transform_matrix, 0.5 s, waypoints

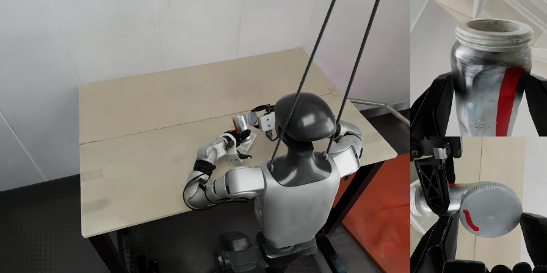R 300 -7 189, 61 59 -53, 60 9 79, 49. L 333 19 89, 59 -74 -33, 52 66 -54, 54. Camera -409 336 944, 65 -15 -74, -22 -97 0
right matrix: -0.515 0.605 0.607 0.300 0.800 0.085 0.593 -0.007 0.307 0.792 -0.528 0.189; gripper: 0.049
left matrix: -0.617 0.521 0.590 0.333 -0.150 0.658 -0.738 0.019 -0.773 -0.544 -0.328 0.089; gripper: 0.054

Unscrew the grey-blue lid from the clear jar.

right matrix: -0.513 0.598 0.616 0.302 0.803 0.079 0.591 -0.008 0.305 0.798 -0.520 0.192; gripper: 0.007
left matrix: -0.586 0.535 0.608 0.336 -0.148 0.667 -0.730 0.024 -0.797 -0.518 -0.312 0.092; gripper: 0.013
